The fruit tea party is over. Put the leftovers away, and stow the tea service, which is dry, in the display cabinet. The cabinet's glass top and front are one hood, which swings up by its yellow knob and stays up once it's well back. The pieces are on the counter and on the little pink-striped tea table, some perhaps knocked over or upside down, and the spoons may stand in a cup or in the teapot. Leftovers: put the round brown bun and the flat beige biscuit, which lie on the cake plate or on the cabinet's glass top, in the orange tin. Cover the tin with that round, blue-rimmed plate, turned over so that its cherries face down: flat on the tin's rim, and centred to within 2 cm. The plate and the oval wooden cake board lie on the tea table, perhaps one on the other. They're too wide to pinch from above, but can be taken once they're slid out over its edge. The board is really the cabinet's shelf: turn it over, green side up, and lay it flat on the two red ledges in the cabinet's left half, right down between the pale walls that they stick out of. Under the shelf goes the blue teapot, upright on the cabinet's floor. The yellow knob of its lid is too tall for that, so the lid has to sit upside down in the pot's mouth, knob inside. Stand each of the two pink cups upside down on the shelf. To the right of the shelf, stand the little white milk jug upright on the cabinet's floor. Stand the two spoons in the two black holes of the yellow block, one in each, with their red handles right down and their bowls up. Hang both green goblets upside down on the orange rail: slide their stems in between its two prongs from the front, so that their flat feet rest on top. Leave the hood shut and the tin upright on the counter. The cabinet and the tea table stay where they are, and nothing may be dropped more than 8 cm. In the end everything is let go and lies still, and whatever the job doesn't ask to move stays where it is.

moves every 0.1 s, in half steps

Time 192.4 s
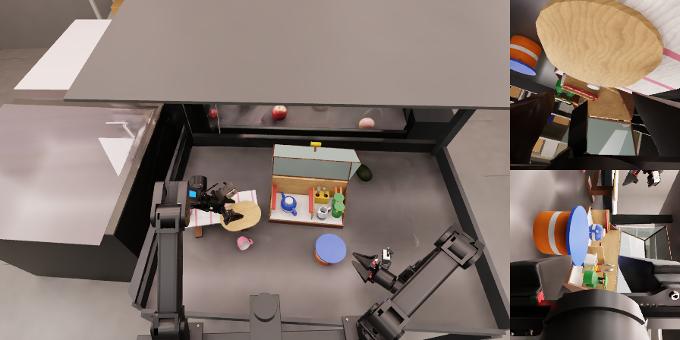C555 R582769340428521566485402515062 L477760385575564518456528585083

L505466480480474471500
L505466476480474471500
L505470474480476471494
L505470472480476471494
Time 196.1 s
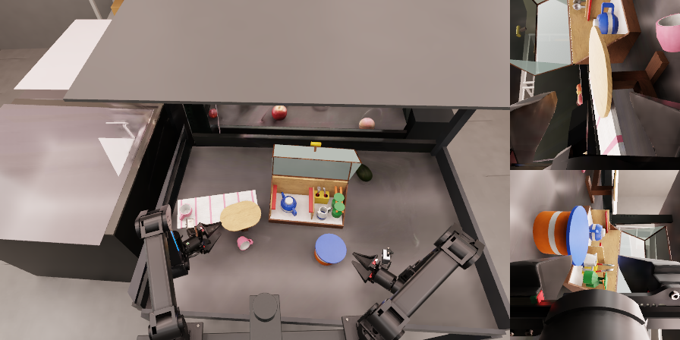C555 R582769340428521566484402515062 L460765367577517561487598488078

hold
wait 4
L506500504500498502506
L514498507500498502506
L514498509498494504500
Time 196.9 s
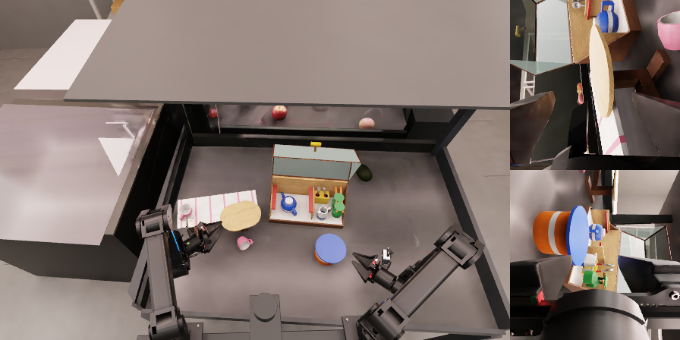C555 R582769340428521566484402515062 L461764367577518562486598489083

L516498509496494504500
L513498511494490504500
L513498511494490504500
L514498509494490504500
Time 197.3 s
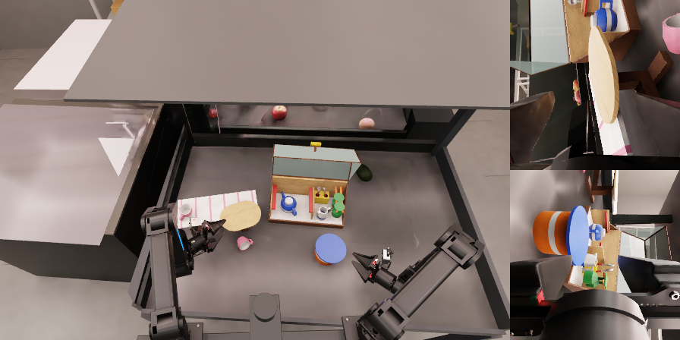C555 R582769340428521566484402515062 L464764369573522564483598486083

L514498509494490504500
L514500509494490502500
L511500511496490502500
L513500515496492502500
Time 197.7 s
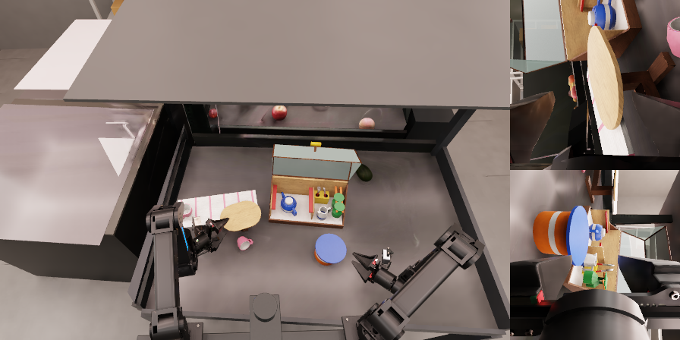C555 R582769340428521566484402515062 L467763370570525567482597483083

L515498519
L521500523
L523502527
L515496517
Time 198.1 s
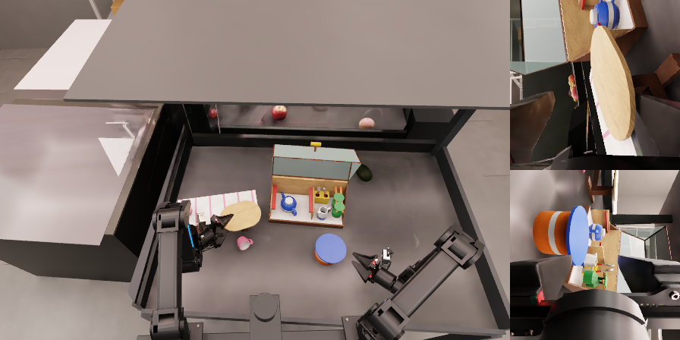C555 R582769340428521566484402515062 L471763374569525567481597483083

L506490508
L500492502
hold
hold
